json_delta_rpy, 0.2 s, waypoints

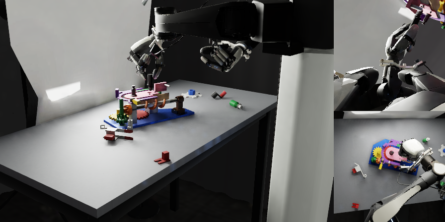R 381 -181 232, 75 66 7, -58 71 -40, 29, tips -12 -99 80, -12 -44 85, -23 -74 14, -41 -74 7, -58 -73 -5. L 505 -6 153, -13 -8 -99, 84 53 -15, 19, tips 14 -93 77, 13 -49 77, 18 -72 14, 35 -73 4, 53 -71 -3. Camera -527 1046 492, 64 -71 -31, -74 -67 0

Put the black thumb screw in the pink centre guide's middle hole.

{"right": {"rotation": {"roll": 0.0, "pitch": -0.1, "yaw": 0.0}, "grip": 0.37, "thumb": {"thumb_x": -0.1, "thumb_y": 0.5, "thumb_z": -0.1}, "index": {"index_x": 0.0, "index_y": -0.1, "index_z": 0.0}}, "left": {"position": {"x": 0.4, "y": 0.1, "z": -0.1}, "rotation": {"roll": 0.1, "pitch": -0.1, "yaw": 0.0}, "grip": 0.00, "thumb": {"thumb_x": 0.0, "thumb_y": -0.1, "thumb_z": 0.0}, "ring": {"ring_x": 0.0, "ring_y": 0.0, "ring_z": -0.1}}}
